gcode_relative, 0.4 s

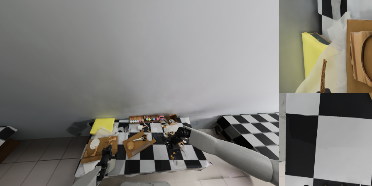R 370 -175 215, -15 39 -91, 99 8 -13, 26. L 398 331 128, 91 -1 -41, -41 1 -91, 3. Base. Camera 156 60 973, 77 0 -64, 0 -100 0

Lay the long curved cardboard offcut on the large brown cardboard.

T1 G91 G1 X0.0 Y0.0 Z0.0 A0.0 B0.0 C0.0 S27.4
T2 G91 G1 X10.8 Y49.2 Z-5.0 A0.0 B-0.1 C11.2 S0.0
